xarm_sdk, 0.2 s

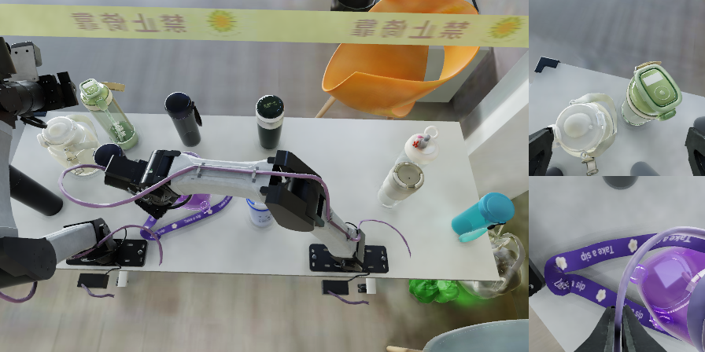R 113 160 146, 19 27 -94, 84 -55 1, 4. L 289 382 328, 67 16 -72, 24 -97 0, 89. Camera -177 -99 926, 42 1 -91, 3 -100 0
right.set_servo_cartesian([113.1, 160.1, 145.8, 179.4, -19.3, 56.9])
right.set_gripper_position(39)
left.set_servo_cartesian([289.3, 382.3, 327.6, 179.7, -43.8, 14.1])
left.set_gripper_position(848)

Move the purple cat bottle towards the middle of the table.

right.set_servo_cartesian([111.5, 165.3, 148.9, 179.8, -21.1, 58.6])
right.set_gripper_position(0)
left.set_servo_cartesian([289.3, 382.3, 327.5, 179.7, -43.7, 14.0])
left.set_gripper_position(850)
